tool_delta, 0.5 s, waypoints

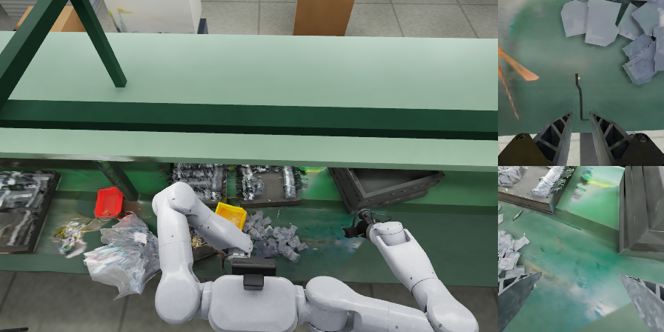R 412 1190 433, -20 84 50, 94 2 35, 82. L -45 1342 305, 0 100 0, 100 0 -7, 18. Camera 1382, -1 86 52, 100 1 0

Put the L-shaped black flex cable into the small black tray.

L499501533500500500501
